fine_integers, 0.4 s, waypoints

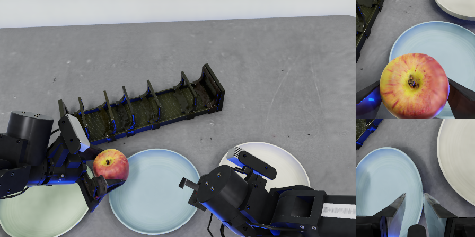R 211 -88 74, 62 25 -74, -27 -82 -50, 21. L 268 99 84, 33 -68 -66, -89 -45 2, 69. Camera -46 -15 621, 63 -4 -78, -6 -100 0
21062,-8751,7366,-25314,5933,-8174,2134,26790,9879,8438,21463,-13040,9619,6913

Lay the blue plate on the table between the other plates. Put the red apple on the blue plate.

19535,-8570,8333,-25551,5874,-8024,2958,24889,1778,7130,21564,-12914,9770,2856
